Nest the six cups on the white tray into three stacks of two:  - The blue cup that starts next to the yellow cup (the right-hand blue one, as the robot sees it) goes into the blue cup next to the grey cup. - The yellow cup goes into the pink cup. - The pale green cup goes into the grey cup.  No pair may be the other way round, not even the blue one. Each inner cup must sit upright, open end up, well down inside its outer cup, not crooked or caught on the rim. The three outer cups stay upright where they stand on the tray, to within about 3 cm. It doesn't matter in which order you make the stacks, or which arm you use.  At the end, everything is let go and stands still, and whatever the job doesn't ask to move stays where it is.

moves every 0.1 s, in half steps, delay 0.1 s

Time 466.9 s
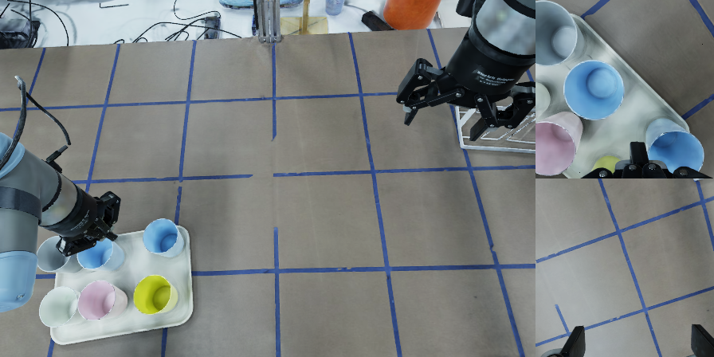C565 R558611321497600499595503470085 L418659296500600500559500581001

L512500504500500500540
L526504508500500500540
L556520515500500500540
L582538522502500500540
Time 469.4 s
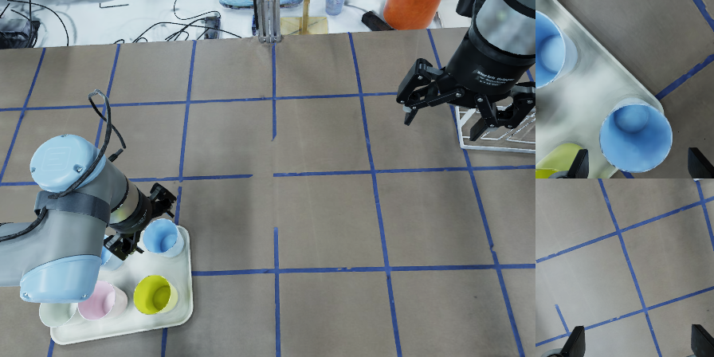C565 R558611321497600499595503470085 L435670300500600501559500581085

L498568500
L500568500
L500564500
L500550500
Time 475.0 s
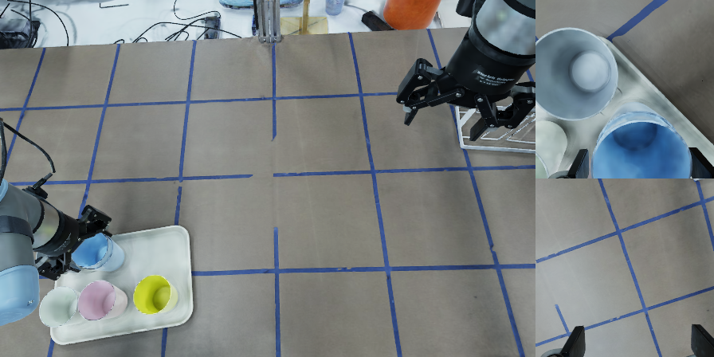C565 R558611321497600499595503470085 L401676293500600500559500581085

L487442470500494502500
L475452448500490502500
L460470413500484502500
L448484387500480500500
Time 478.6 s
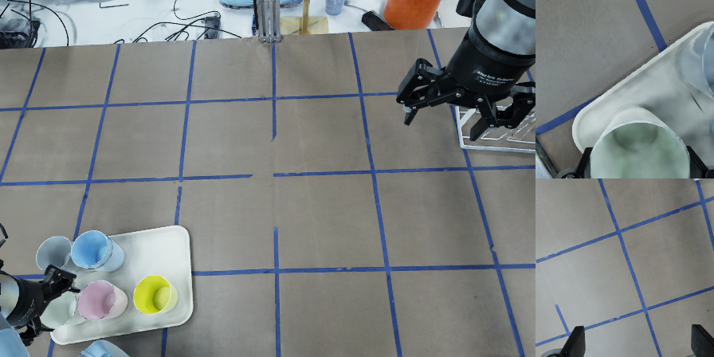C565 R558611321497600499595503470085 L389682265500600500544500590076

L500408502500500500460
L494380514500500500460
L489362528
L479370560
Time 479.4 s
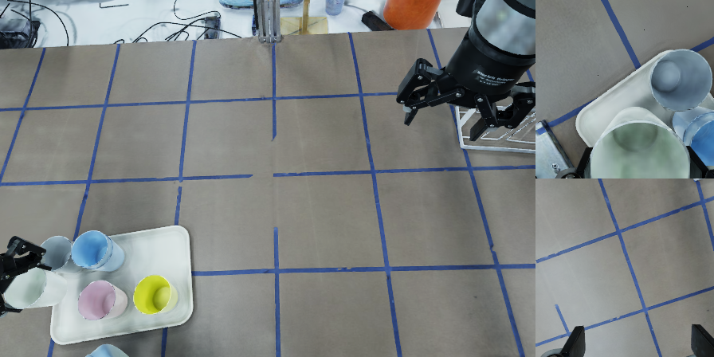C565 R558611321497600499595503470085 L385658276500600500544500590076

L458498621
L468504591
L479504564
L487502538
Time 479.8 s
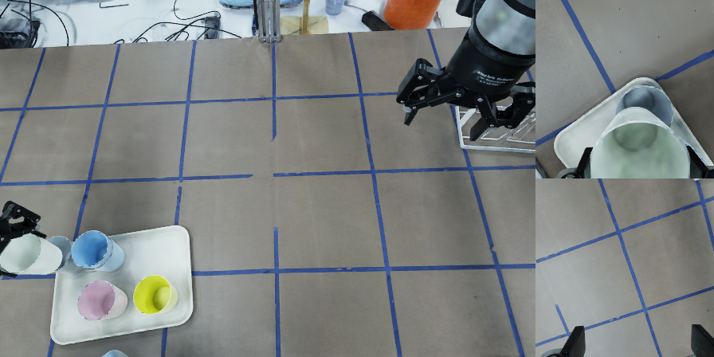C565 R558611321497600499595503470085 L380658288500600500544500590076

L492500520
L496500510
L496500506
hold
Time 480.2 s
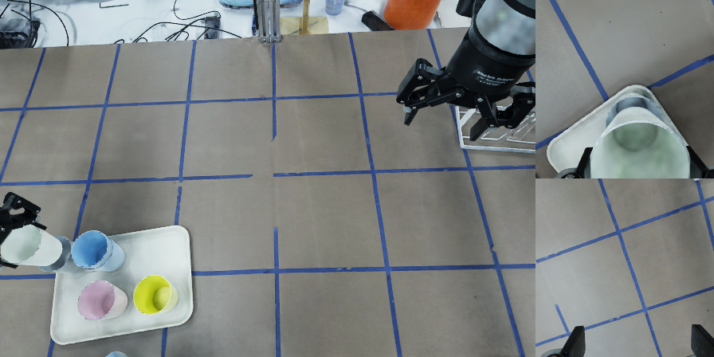C565 R558611321497600499595503470085 L379658292500600500544500590076

hold
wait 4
L502510498
L504522500
L504546500
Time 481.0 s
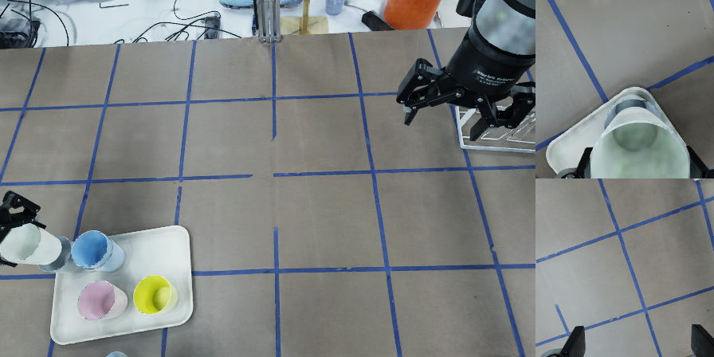C565 R558611321497600499595503470085 L379658292500600500544500590076

L506568500
L506582500
L504588500
L504582498
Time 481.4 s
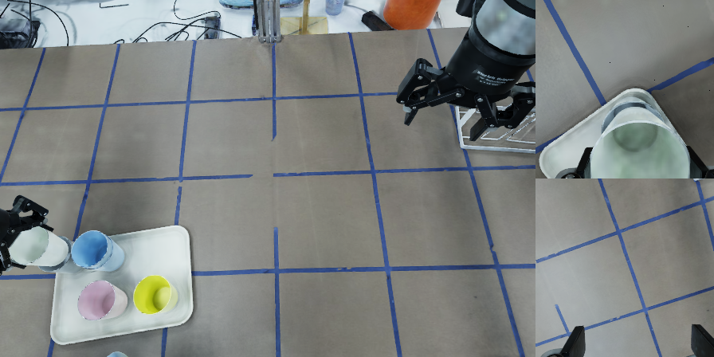C565 R558611321497600499595503470085 L379665292500600500544500590076

L502574498
L502558498
L502544498
L502528498
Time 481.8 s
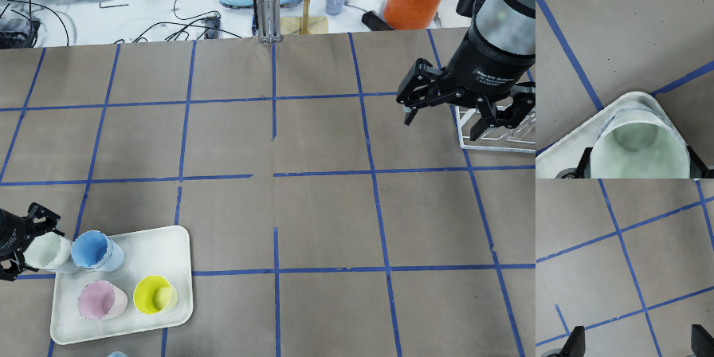C565 R558611321497600499595503470085 L379674292500600500544500590076

L502518498
L502510498500500500514
L502506498500500500510
L502504498500500500510
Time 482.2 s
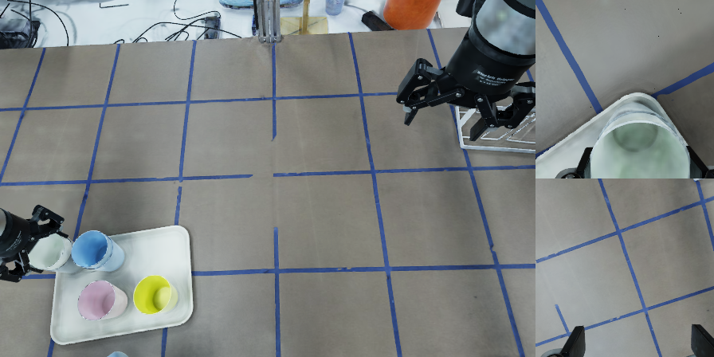C565 R558611321497600499595503470085 L379676292500600500544500590076

L502502500500500500510
L502502500500500500507
hold
hold
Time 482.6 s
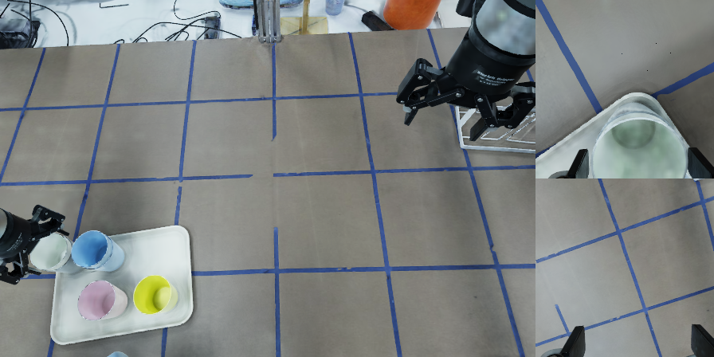C565 R558611321497600499595503470085 L380676292500600500544500590085

hold
L500488500
L500476498
L520460492
L538448485
L579454471
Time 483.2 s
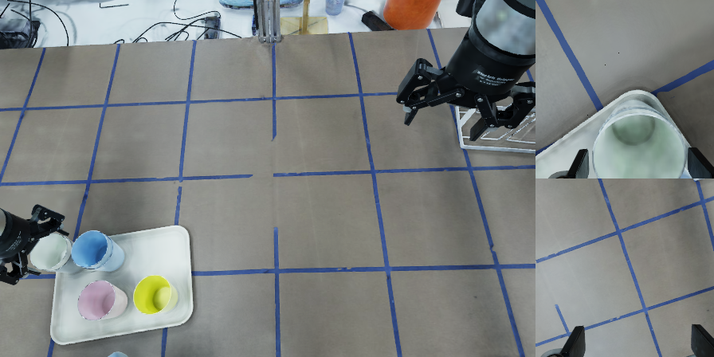C565 R558611321497600499595503470085 L380674292500600500544500590085

L613466458
L653478443
L681490429
L700496422
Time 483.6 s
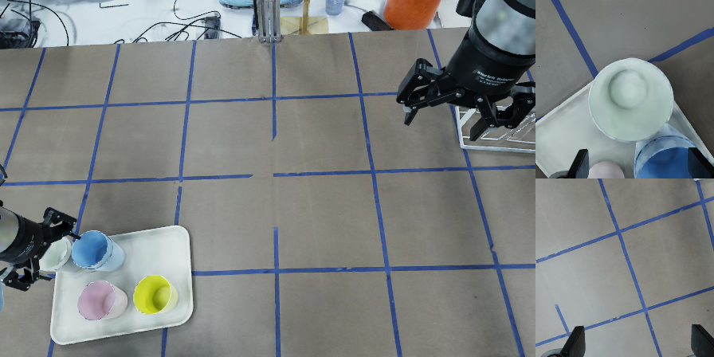C565 R558611321497600499595503470085 L393670288500600500544500590085

L710498418
L700500420
L687500424
L651500437
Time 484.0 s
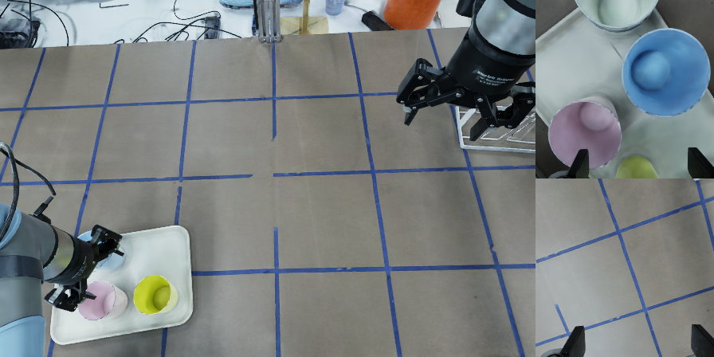C565 R558611321497600499595503470085 L417669279500600500544500590085

L621498448
L581498466
L548498479
L526498488
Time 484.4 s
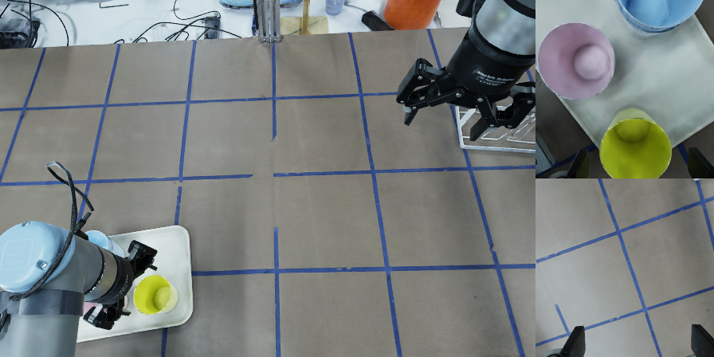C565 R558611321497600499595503470085 L433669272500600500544500590085

L512498494
L506498496
L502498498
hold
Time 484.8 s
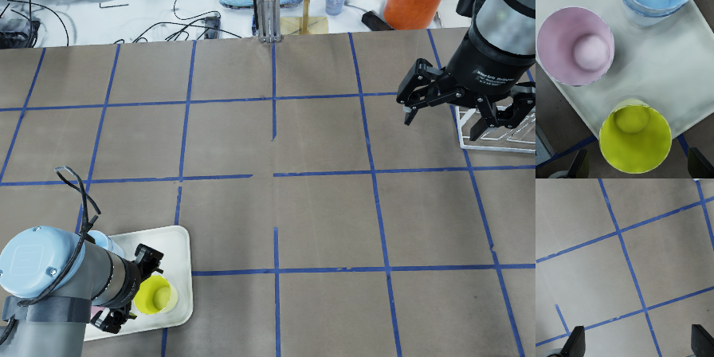C565 R558611321497600499595503470085 L435669271500600500544500590085

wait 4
L498504500
L496506500
L496522500
L496538498
L498556498
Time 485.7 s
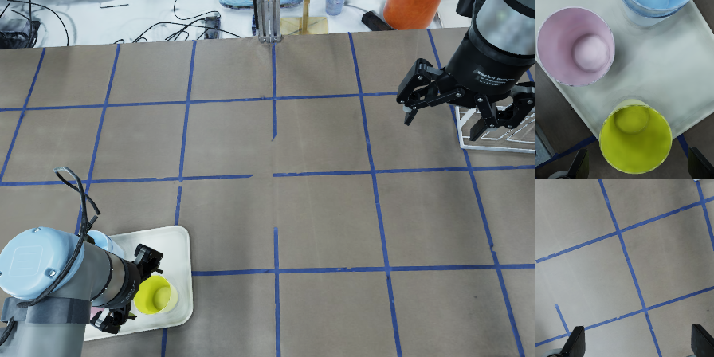C565 R558611321497600499595503470085 L435670271499600501544500590085

L500566498
L500566498
L500564498
L500550496
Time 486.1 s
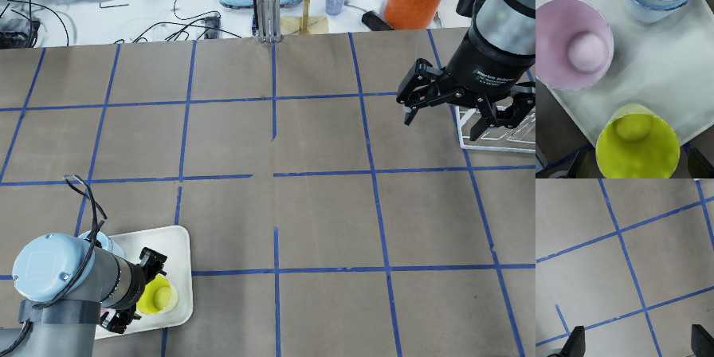C565 R558611321497600499595503470085 L435677271500600501544500590085

L500538496
L500526496
L500516498
L500510498498500500460
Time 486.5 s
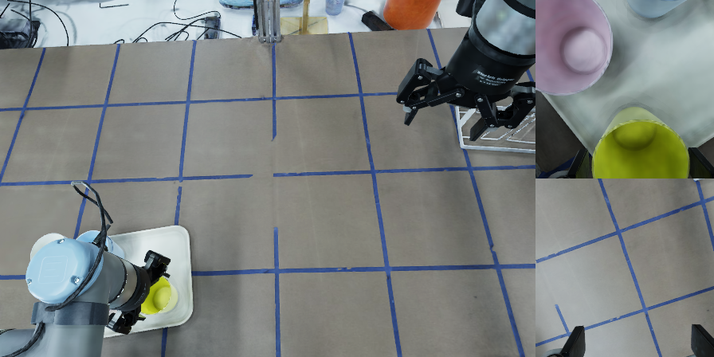C565 R558611321497600499595503470085 L435681271500600501544500590085

L500506498498500500460
L500490498498500500460
L500476498
L500440498500500500460
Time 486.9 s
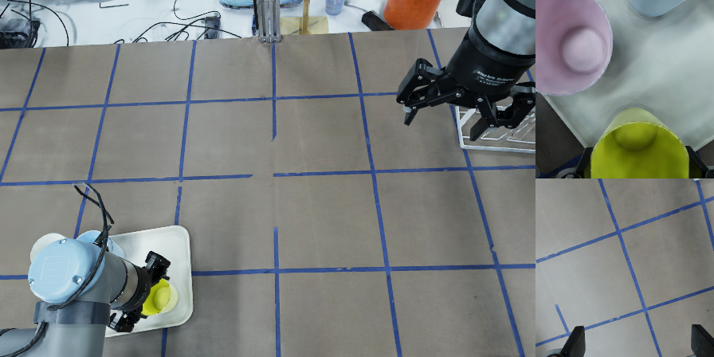C565 R558611321497600499595503470085 L435682271500600500544500590076

L500410500500500500460
L486382500500500500460
L472364497
L438372493
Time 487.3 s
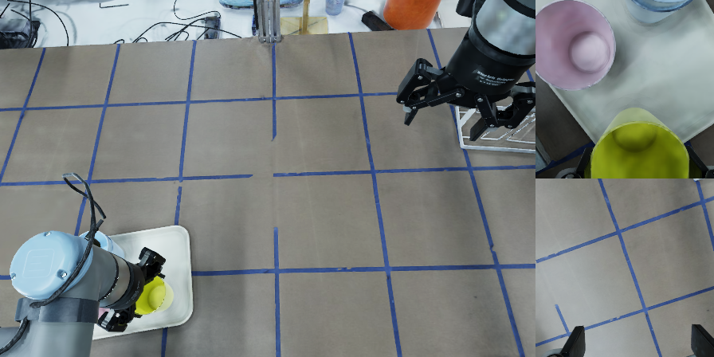C565 R558611321497600499595503470085 L434671271499600500544500590076

L410384490
L382422488
L366454485
L372480486
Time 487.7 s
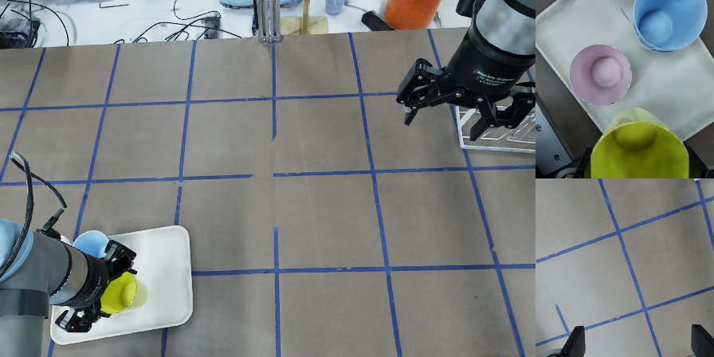C565 R558611321497600499595503470085 L425659270499600500544501590076

L382496486
L414504488
L444506491
L468504495
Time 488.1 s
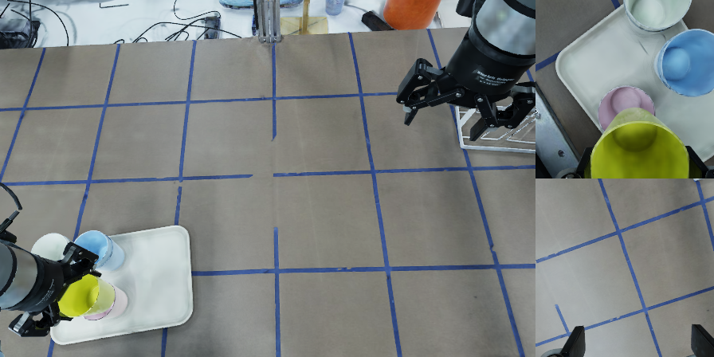C565 R558611321497600499595503470085 L410657269499600500544500590076

L486504498
L494502498
hold
hold
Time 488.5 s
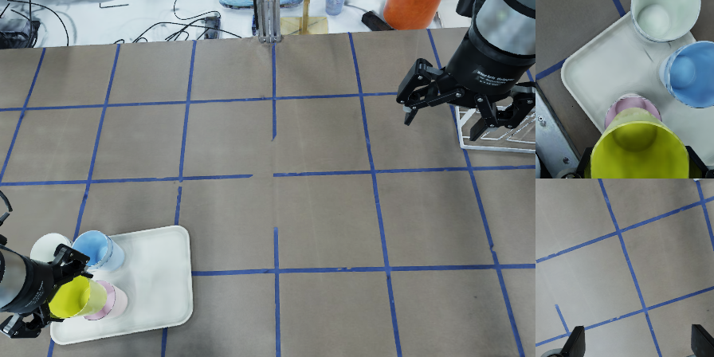C565 R558611321497600499595503470085 L407658269499600500544500590076

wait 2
L502512500
L500524500
L500546500
L500566500
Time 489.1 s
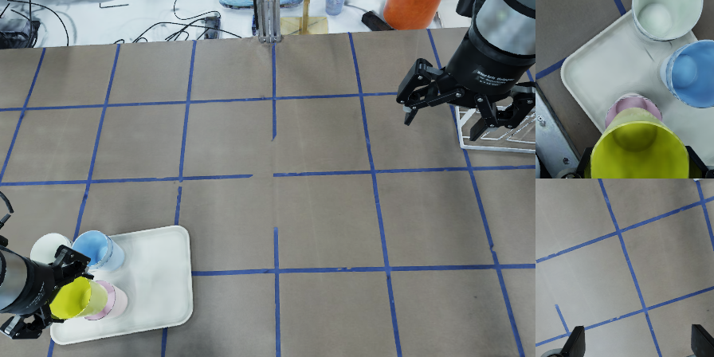C565 R558611321497600499595503470085 L407659268500600500544500590076

L500580500
L500588500
L500582500
L500574500
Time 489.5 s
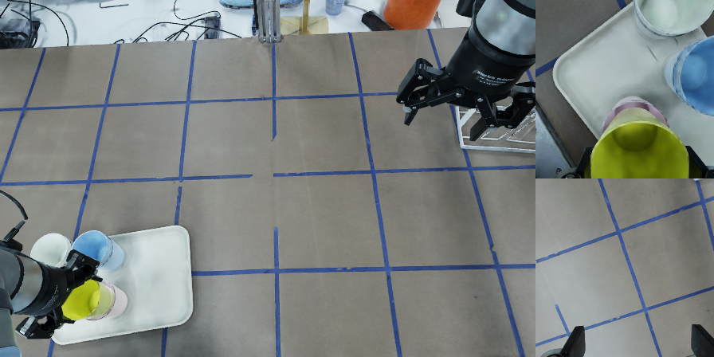C565 R558611321497600499595503470085 L408669268500600500544500590076

L500556500
L500540500
L500524502
L500514502
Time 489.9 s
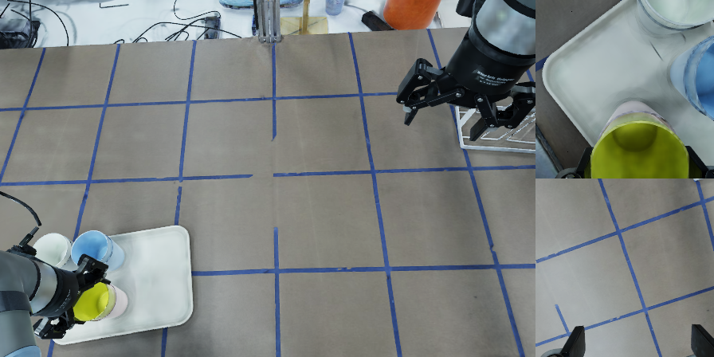C565 R558611321497600499595503470085 L408676268500600500544500590076

L500508502500500500514
L500504502500500500510
L500502500500500500510
L500500500500500500510
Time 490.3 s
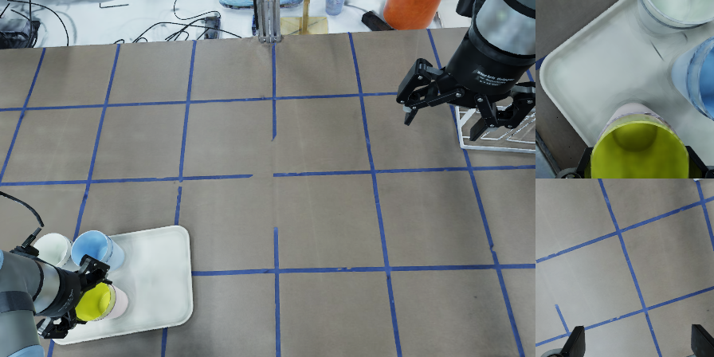C565 R558611321497600499595503470085 L408676268500600500544500590078

L500500500500500500507
hold
hold
L500486500
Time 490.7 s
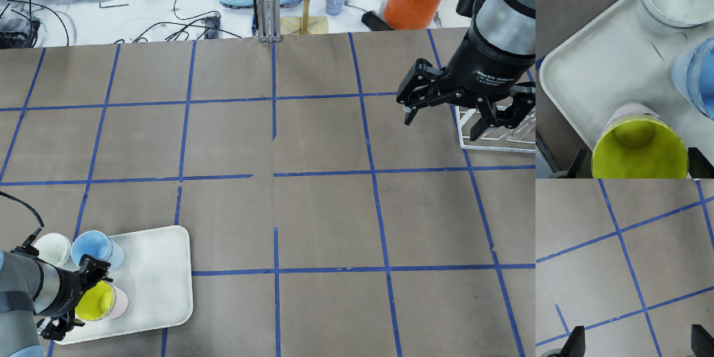C565 R558611321497600499595503470085 L408676268500600500544500590085

L500470500
L500436500
L498404502
L500380502
L500364500
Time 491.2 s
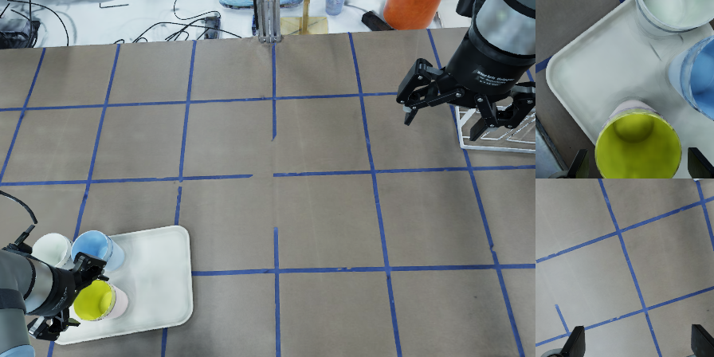C565 R558611321497600499595503470085 L408670268500600500544500590085

L500376500
L500394498
L500426498
L500452500
